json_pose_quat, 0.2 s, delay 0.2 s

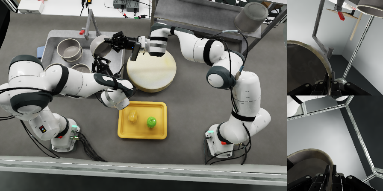R 430 224 419, -16 92 35, 37 -28 89, 10. L 384 304 329, 81 55 21, -47 82 -33, 8. Camera -190 7 1220, 35 0 -94, 4 -100 1
{"right": {"position": [0.430, 0.224, 0.419], "rotation": [0.201, -0.042, -0.566, -0.798], "gripper": 0.010}, "left": {"position": [0.384, 0.304, 0.329], "rotation": [0.771, -0.288, 0.559, 0.099], "gripper": 0.008}}

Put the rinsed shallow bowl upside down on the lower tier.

{"right": {"position": [0.429, 0.223, 0.420], "rotation": [0.201, -0.037, -0.567, -0.798], "gripper": 0.000}, "left": {"position": [0.384, 0.305, 0.328], "gripper": 0.046}}
